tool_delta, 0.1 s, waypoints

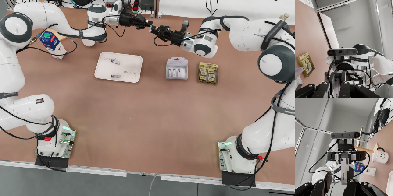R 49 776 761, -93 -5 37, 5 96 27, 34. L 30 778 805, 97 -1 -25, -7 -97 -25, 16. Camera 1085, 2 91 41, 100 -2 0

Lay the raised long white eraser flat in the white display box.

R503511507499501500501 L499500500500500500484
